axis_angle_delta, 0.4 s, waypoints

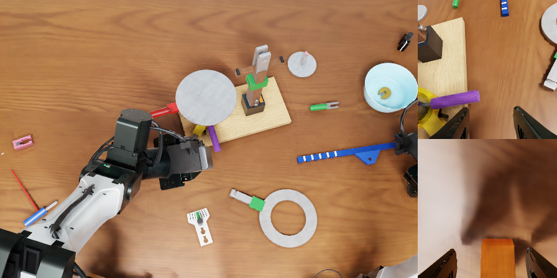R 237 -419 23, -15 -7 -99, 47 -89 -1, 49. L 276 53 96, 26 -77 -58, -96 -17 -22, 33. Camera 35 35 898, 33 1 -94, 1 -100 0

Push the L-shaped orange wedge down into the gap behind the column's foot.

right position: -0.1 -0.4 -0.4; rotation: -0.58 -0.68 -0.45 1.0; gripper: 5.0
left position: 0.0 0.0 0.0; gripper: 3.2
